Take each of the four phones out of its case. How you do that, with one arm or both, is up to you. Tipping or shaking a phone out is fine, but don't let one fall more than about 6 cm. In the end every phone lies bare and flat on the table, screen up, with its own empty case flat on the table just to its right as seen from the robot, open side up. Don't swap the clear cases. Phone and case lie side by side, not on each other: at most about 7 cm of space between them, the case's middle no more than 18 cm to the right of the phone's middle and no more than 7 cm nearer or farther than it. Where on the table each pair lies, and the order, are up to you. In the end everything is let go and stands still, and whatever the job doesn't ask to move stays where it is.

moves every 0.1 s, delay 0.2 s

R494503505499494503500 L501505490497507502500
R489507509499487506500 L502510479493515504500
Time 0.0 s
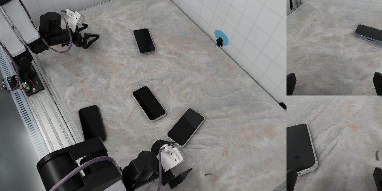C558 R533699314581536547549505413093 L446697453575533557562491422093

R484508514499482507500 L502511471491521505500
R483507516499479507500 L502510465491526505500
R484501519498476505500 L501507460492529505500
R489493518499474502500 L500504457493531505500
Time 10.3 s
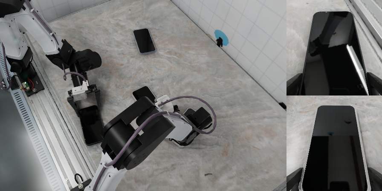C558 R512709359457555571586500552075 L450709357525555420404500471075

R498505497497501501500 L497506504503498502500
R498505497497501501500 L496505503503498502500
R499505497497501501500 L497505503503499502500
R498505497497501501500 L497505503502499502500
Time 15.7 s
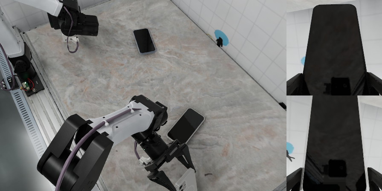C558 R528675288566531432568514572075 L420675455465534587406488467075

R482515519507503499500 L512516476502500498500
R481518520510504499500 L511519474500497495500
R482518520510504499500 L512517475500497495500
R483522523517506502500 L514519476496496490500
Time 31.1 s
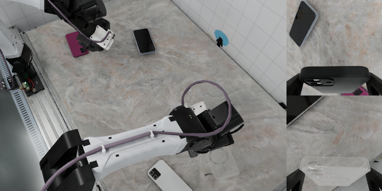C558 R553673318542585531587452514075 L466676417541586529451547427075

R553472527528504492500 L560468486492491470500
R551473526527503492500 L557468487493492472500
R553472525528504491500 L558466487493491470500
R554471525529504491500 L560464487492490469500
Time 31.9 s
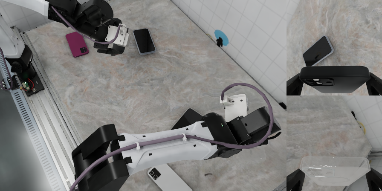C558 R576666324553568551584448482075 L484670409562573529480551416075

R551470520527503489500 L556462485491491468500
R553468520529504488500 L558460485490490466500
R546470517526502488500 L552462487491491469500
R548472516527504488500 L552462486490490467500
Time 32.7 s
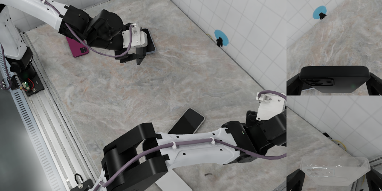C558 R600663330567543561574457449075 L503666400578551535511543411075

R549474508533508485500 L553466484485487458500
R545473506534509484500 L549467485485487457500
R541475505534509484500 L545469485484487457500
R535479505534509485500 L541472486484486457500
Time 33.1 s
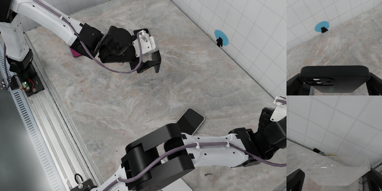C558 R612665333574526562567471432075 L515668395584535541530532410075

R530481505534508485500 L538474487483486457500
R516490503530505485500 L533480488483487457500
R503498504525501485500 L529486490483488458500
R486504501518497486500 L513495490486491466500
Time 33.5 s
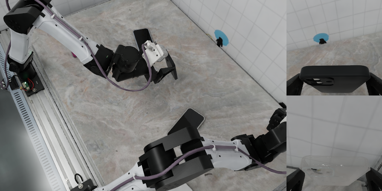C558 R622669332583508556556489418075 L526671390586517549547513413075

R472511496512495488500 L499501489489494474500
R470513494507495490500 L491499490491497480500
R470513492505495491500 L485506488493499485500
R470507491505495491500 L480517487495499489500
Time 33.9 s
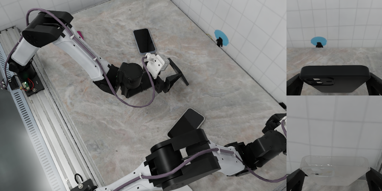C558 R618678331583502555555497417075 L527675386584506554554499416075

R472503490504495491500 L480522488496499492500
R476504490502496495500 L481527487498500496500
R480509491500496500500 L482528487499501498500
R483511493499496503500 L484528490499501500500
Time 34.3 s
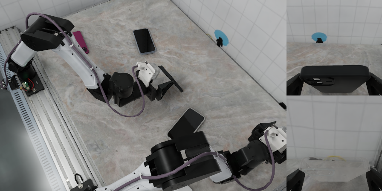C558 R611685328583501555555497417075 L520682381583505555555498416075

R481517491496496507500 L483535488498501506500
R479524489494497512500 L482541488497502512500
R481531489491498516500 L482546488495503517500
R485534490489498517500 L483548489494504521500
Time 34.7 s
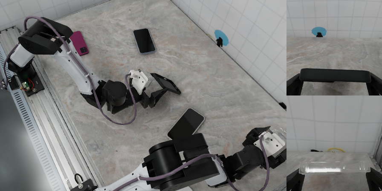C558 R607689325583509554555500416075 L515687376583508555555498417075

R487538490488498518500 L485547493491504523500
R486544490487498519500 L488543498488502522500
R488539492490498516500 L493528499489501515500
R490534493490499514500 L498518497488500511500
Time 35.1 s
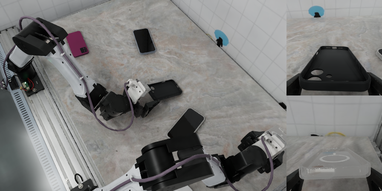C558 R604695323580528553555501416075 L509701373581529552552506415075

R494523494491499510500 L501511496487500509500
R498516495492499508500 L503509496487499508500
R502504497495499503500 L504504497488500505500
R504500498496499501500 L505503497489500504500
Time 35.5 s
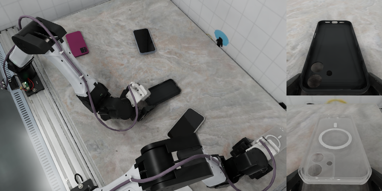C558 R600708321573547549554503416075 L506708373575543551553507415075

R504500498496499501500 L505503497490500504500
R503502498496499502500 L506505497490501505500
R501505498496499503500 L505507497491501506500
R500507498496500504500 L504510498491501507500
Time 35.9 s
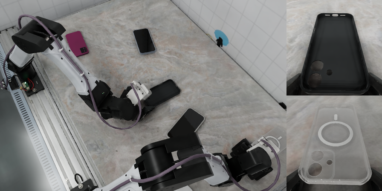C558 R600709320571553547555502416075 L506709372572549549555504416075

R499509498496500504500 L504512498491502507500
R499509498497500503500 L504511498492502506500
R498509497498500502500 L503511498494502505500
R498509497 L503511499495503505500
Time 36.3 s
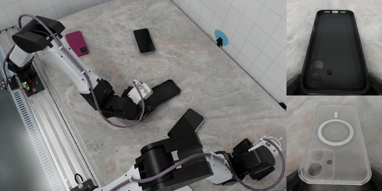C558 R601709320569556546555501416075 L506709372570553548556502417075

R498509497 L503510499495503504500
R498509498 L503510499496503504500
R498509498 L503510499496503504500
R498508498 L503510499496503504500
R498508498 L503510499496503504500
R498508498 L503510499496503504500
R498509498 L503510499496503504500
R498508497 L503510499496503504500
R498509498 L503510499496503504500
R498508498 L502510499496503504500
R498508499 L501509499497503504500
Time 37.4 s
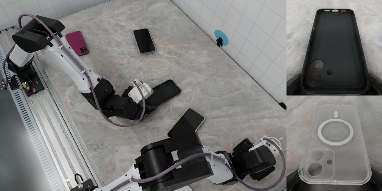C558 R601709320569556546555501416075 L507709372570554547556500417075

R498508499 L500509498498502503500
R498508499 L500509498498502503500
R498508498 L500509498498502503500
R498508498 L499509498498502503500
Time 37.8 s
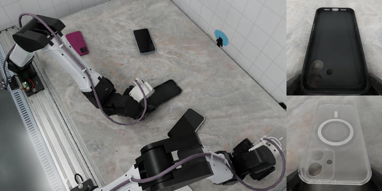C558 R601709320569556546555501416075 L507709372570555546555500417075

R498508498 L499509498498502503500
R498508499 L499509498498502503500
R498508499 L499509498498502503500
R498508499 L499509498498502503500
R498508498499500502514 L499509498498502503514
R498508499499500502511 L499509498499502502511
R497508500500499502506 L498509499499501502506
R496508501 L497509501
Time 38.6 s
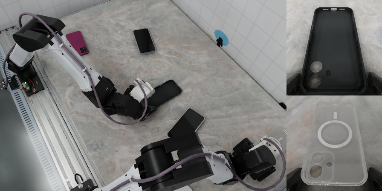C558 R601709319570556545554500416087 L508709371570556544554500416086

R496508501 L497509502
R496508502 L497509501
R486488500501496501505 L486493495499501503505
R476469499503493499505 L476477488499502504505
R470467497496489500500 L472473493500508509500
R474464497490485499500 L474470499502512511500
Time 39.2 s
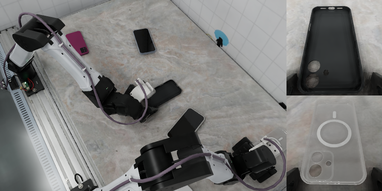C558 R598709318567559544554501416091 L506709371568560542552500415090

R480467498486482497500 L479469506504515511500
R478474498483480497500 L483468510506517511500
R477475499482479497500 L482469518508518511500
R478472499482479495500 L480470522509518511500
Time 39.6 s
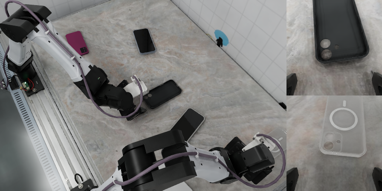C558 R588704316558569542564493423091 L496706371560573532538509408090

R478469500482479494500 L478472523509519511500
R477469500482479494500 L477473524509520511500
R474472501481478494500 L476474526510520511500
R472474503481478495500 L474476527510520512500
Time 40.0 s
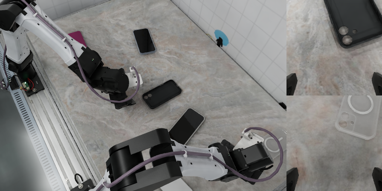C558 R579701312548579537576482438091 L487702379551582525519518404090

R470476502481478495500 L473478528510521512500
R468479501481479496500 L471479530510521512500
R478484501487484496500 L481482522509516507500
R476489500487484497500 L481483522509516507500
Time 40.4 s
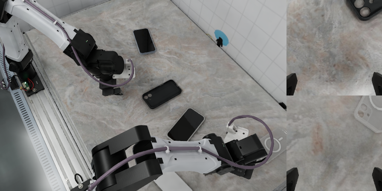C558 R569696311542586528587472459091 L477698388539590521498524403091

R472493498486484499500 L480485524509517508500
R476495500489486499500 L484485522508514505500
R473493501488485498500 L482484525509515505500
R471494499487485498500 L479485526510517507500
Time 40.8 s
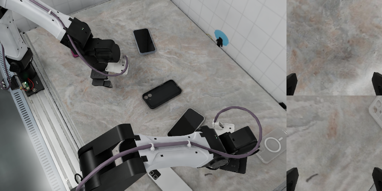C558 R560694310537591520592468476091 L469697395530593519482525405091

R475495500489487498500 L484486524509514505500
R474494500488486499500 L482486527510515506500
R473496498487486499500 L479487529510517508500
R476497499489488499500 L483488526510515506500
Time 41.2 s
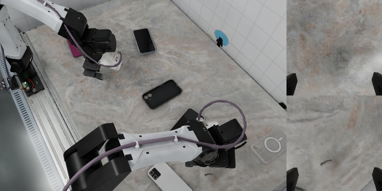C558 R552692308534593512594467491091 L462696402522596520467526409090

R473497498488487500500 L481488529511516507500
R472497496486486500500 L479489531512518509500
R477498498489488500500 L483490528511515506500
R474499497488486500500 L481489530512516508500
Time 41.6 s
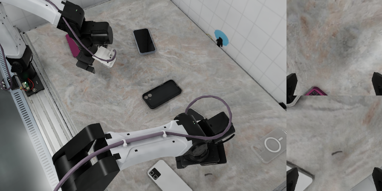C558 R544692307532595502595468507091 L455695409513597521453524415091

R472499495486485500500 L478489533514518510500
R466500495483483501500 L475489539515520513500
R465499494481482501500 L472490542516521515500
R467501493480483502500 L472490541516522516500
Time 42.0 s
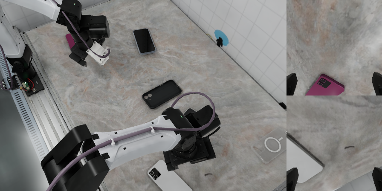C558 R535691306530595492593473526091 L447694416504597523439520423091

R467502491480483502500 L473491539517523516500
R469503491480483503500 L475492538516524516500
R470503492481482503500 L478493537516525516500
R480502494486487502500 L486491530514519512500
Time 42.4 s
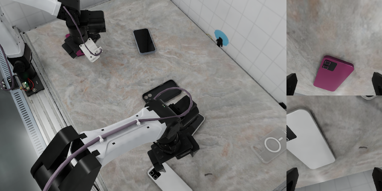C558 R525691305530593478587483547091 L439695425492595529424513437091

R481505496487487501500 L489492527514519512500
R483506498487487501500 L491494526514519512500
R484507499489488501500 L491495525513517511500
R489510498492492502500 L493499521512513509500
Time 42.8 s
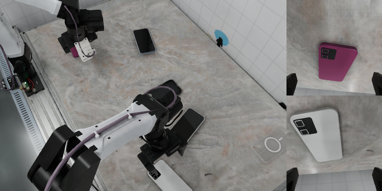C558 R519692305533589469579492561091 L434696430486593535413506451091

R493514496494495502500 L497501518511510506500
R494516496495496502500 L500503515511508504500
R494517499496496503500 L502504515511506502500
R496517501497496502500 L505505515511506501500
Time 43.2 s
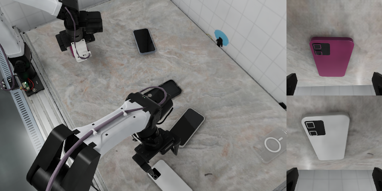C558 R516693304535587466575496566091 L431697432481591537409499458091

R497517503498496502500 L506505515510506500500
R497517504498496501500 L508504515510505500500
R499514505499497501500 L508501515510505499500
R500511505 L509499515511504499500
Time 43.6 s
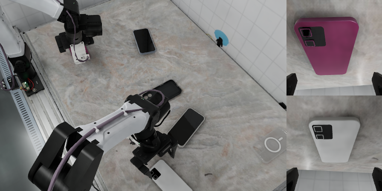C558 R515696303534587463574500568091 L429700432480590538408496460091

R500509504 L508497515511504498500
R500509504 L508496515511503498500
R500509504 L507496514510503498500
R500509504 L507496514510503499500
